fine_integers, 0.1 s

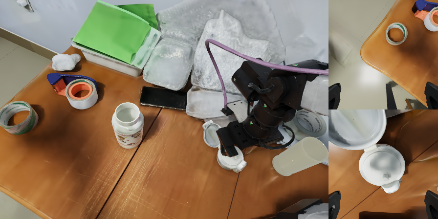R 202 -276 94, -6 -3 -100, 11 -99 2, 90. L 274 357 315, 49 0 -87, -1 -100 0, 90. Camera 55 3 564, 51 -19 -84, -20 -97 10
20248,-27628,9429,31136,1710,-925,8960,27392,35724,31473,-30358,94,-7976,8960

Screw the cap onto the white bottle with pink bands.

20135,-27544,6820,31138,1694,-971,8960,27391,35723,31473,-30358,94,-7976,8960
